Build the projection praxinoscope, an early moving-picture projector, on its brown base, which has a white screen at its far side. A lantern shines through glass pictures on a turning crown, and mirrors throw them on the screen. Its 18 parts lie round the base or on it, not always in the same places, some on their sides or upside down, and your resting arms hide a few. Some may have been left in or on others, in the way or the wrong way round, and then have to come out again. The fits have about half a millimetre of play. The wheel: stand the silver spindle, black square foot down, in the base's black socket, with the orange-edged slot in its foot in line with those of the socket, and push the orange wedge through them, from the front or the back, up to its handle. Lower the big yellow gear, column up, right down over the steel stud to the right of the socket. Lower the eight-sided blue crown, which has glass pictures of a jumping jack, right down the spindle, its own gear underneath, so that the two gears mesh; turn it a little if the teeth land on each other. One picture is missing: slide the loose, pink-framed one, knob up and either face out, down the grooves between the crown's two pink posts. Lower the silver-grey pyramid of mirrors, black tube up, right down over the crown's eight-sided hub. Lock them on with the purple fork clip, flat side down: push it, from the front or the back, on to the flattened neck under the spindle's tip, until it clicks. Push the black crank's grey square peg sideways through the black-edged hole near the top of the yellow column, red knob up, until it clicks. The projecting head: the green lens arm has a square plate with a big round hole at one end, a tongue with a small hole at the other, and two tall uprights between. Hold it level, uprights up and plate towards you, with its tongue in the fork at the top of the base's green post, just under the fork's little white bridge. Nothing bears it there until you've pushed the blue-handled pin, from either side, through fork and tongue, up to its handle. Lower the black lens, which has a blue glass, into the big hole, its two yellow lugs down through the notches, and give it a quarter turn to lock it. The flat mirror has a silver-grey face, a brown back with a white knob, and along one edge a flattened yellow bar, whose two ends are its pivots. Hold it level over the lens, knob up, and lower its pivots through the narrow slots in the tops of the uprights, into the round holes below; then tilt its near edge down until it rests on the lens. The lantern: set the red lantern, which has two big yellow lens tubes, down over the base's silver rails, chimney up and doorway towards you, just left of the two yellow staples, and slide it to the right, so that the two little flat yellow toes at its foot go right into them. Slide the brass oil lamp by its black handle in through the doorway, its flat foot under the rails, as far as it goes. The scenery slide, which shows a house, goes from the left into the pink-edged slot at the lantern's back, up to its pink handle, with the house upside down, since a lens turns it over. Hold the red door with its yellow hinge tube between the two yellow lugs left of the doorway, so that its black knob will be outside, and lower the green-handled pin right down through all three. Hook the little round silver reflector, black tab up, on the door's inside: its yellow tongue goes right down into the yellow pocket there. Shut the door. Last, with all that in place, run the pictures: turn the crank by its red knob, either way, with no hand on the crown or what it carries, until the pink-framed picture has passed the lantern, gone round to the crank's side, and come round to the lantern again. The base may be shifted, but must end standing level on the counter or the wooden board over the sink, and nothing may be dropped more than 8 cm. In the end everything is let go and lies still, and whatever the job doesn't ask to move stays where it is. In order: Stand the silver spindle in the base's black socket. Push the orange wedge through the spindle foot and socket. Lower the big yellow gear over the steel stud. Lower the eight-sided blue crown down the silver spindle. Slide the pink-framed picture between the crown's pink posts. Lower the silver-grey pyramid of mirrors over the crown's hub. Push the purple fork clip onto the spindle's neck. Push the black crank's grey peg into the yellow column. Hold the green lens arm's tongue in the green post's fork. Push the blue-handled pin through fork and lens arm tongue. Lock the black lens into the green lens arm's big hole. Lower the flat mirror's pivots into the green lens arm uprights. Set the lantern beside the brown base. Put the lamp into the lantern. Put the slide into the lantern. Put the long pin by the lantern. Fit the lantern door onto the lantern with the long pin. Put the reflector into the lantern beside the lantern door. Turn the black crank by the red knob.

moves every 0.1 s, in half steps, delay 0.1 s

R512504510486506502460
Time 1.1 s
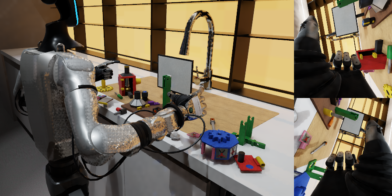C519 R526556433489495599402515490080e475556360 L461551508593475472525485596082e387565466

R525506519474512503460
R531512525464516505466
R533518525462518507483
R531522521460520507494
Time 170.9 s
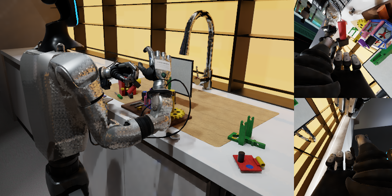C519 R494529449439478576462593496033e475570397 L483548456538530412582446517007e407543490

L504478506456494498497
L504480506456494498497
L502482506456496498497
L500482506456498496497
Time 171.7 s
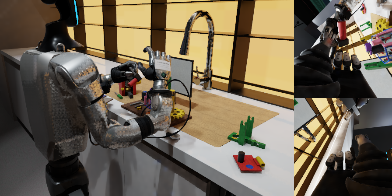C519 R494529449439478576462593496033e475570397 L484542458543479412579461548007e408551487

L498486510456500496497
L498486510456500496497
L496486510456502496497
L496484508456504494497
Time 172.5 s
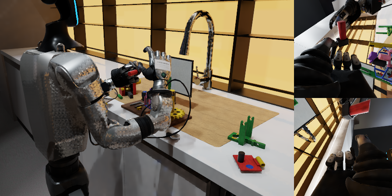C519 R494529449439478576462593496033e475570397 L483537463541434437577488562007e410559482

L498482502456508494497e507528476
L500480500458508493497
L504478496460510493497
L506478494458510493497
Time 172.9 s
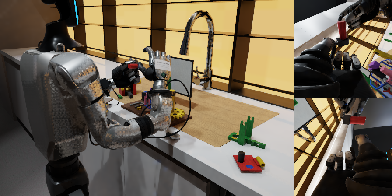C519 R494529449439478576462593496033e475570397 L484534465536416460579504561007e412564478

L506478494462510493497
L502484492474508495497
L502484490482508497497
L504484488486508496497
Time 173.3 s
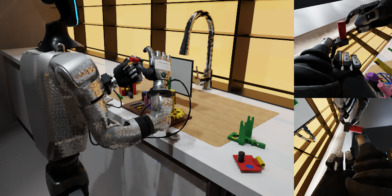C519 R494529449439478576462593496033e475570397 L485532466533409476581514558007e415566476

L506482486486508496497
L508482486488508496497
L505484484490506496497
L502490486494506498497
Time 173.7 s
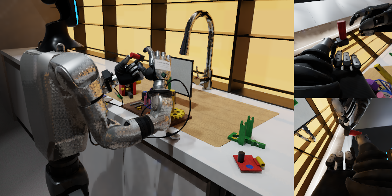C519 R494529449439478576462593496033e475570397 L486529466531406484582518554007e417567475

L500494486
L500496486
L500496486
L500496486
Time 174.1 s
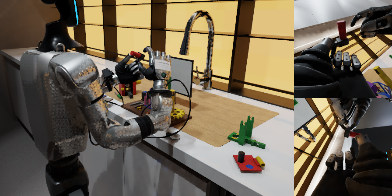C519 R494529449439478576462593496033e475570397 L487529466531406486582519554007e418567474

L500496486
L498498488
L498498490
L498498494
hold
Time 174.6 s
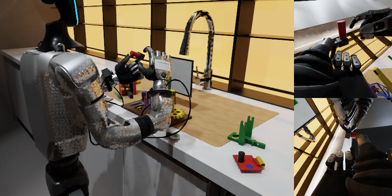C519 R494529449439478576462593496032e475570397 L486529464531406485583519553007e418567474

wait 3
R497502516498502496500
R493502528494502494500
R493506532492502494500
R499508526494504498500
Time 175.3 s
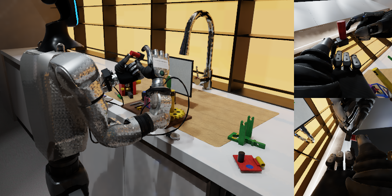C519 R492529452438481576465593495032e475570399 L486529464530406484583518552007e418567474

R501506524
R501506518
R501506516
R499504516
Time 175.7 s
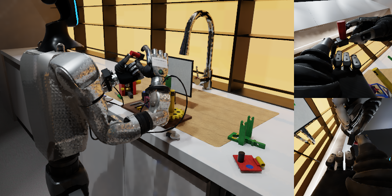C519 R492530456439482577465593494032e474570402 L486529464530406484583518552007e418567474

R498504514
R498504512
R500504514
R500502512
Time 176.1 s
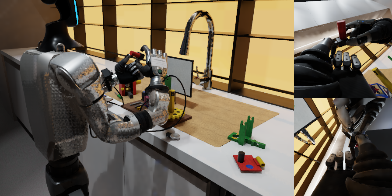C519 R492530458439482577465594494032e474569403 L486529464530406484583518552007e418567474

R500504510
R500504504
R500502504
R500502502500500500469
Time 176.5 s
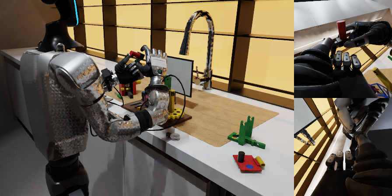C519 R492530459439483577465593494032e474569404 L486529464530406484583518552007e418567474

R500502502500500500469
R500502502500500500485
R500502502498500500485
R500500500498500500485
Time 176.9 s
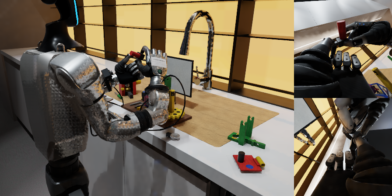C519 R492530459439482577465594494019e474569404 L486529464531406484583518552007e418567474

hold
hold
hold
hold
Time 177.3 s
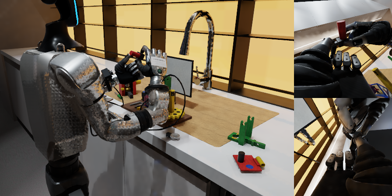C519 R492530459439483577466594494019e474569404 L486529464530406484583518552007e418567474

L500500500500500500517
L500500500500500500517
L498504500500500500509
L496508500
L494518502
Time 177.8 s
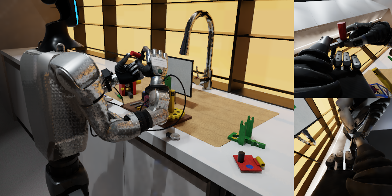C519 R492530460440483578465593493019e474569404 L486529464530406484583518552016e418567474

L492522504
L494520506
L494516504
L496516504
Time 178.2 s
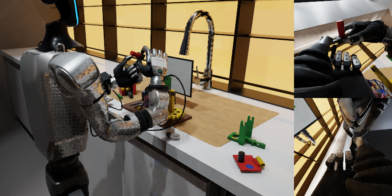C519 R492530459439483578465593493019e474569404 L485532464530406484584517552016e416568473

L496520506
L496520506
L496520506
L496514504
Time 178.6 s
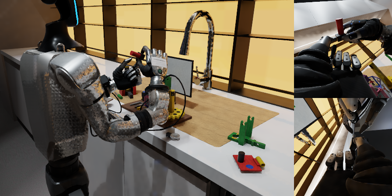C519 R492530459439483578465593493019e474569404 L484535465529406484584517552016e414568473

L498510504
L500506502
L500506504
L500504502
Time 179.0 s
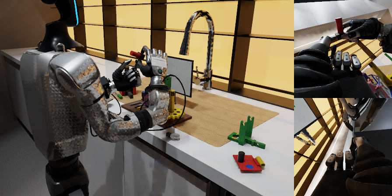C519 R492530459439483578465593493019e474569403 L484536465530406484584518552016e414568473

L500504502
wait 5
R524502489494500508490
R547502476487502518490
R565512468479502527490
R569520466477502531490
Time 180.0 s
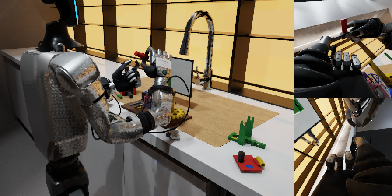C519 R498531456442484580458590487019e476569400 L484536465530406484583518552016e414569473

R553516474483502525490
R551526476483502527490
R555538474479504529490
R547534476483504525490
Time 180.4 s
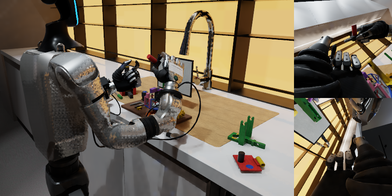C519 R506535452444484581446581478019e478569394 L484536465530406484583518552016e414569473

R545538476483504527490
R549546472479504529490
R539536477483504523490
R539536477481504525490
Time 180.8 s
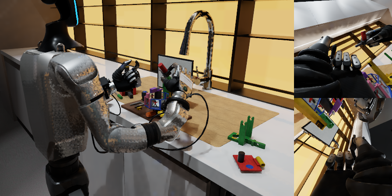C519 R513543448448485584433569471019e478568388 L484536465530406484583518552016e414569473

R541544475477504529490
R545550470471504535490
R543548472471506537490
R537540477473506537490
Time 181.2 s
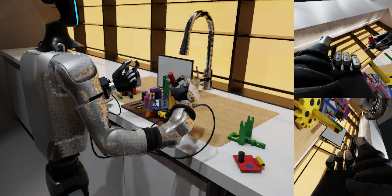C519 R519551444451489587422550463019e478568384 L484536465530406484583518552016e414569473

R529532483475504533490
R520518487483504523490
R516516491481504523490
R516516493481504523490
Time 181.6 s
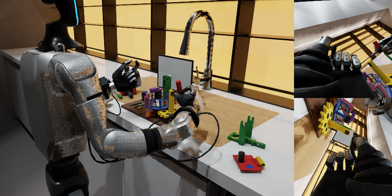C519 R523557442455492589414529459019e478567379 L484536465530406484583518552016e414569473

R516514495483504521490
R512512498487504516490
R510512500488504514490
R510510500488506512490
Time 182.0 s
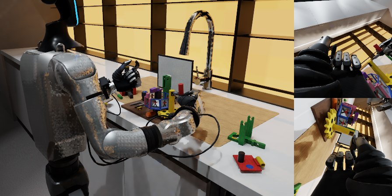C519 R524560442456495589411514457019e478566377 L484536465530406484583518552016e414569473

R510510502488506512490
R510510502488504512490
R510506498490504508490
R510500494496504502490
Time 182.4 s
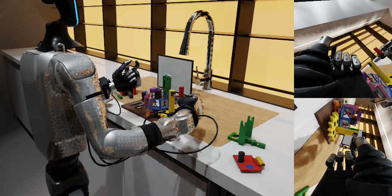C519 R524563444457497590410503457019e478566377 L484536465530406484583518552016e414569473

R508492494
R510494492
R508494492
R508494492
R508494494
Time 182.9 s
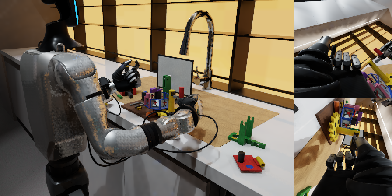C519 R524563444457498590410502457019e479565377 L484536465530406484583518552016e414569473

R506496494
R504498496
hold
hold
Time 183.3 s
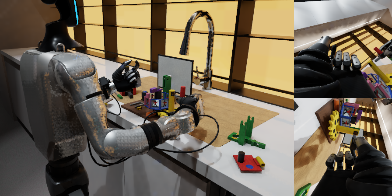C519 R525563443458498591409503458019e479565376 L484536465530406484583518552016e414569473

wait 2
R498500504502496500490
R494498508508492498490
R496500508508494500490
R496500506504496500490
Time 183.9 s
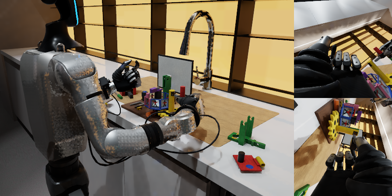C519 R525563443456497590410505457019e479565377 L484536465530406484583518552016e414569473

R498498506
R498498506
R498498506
R498500504
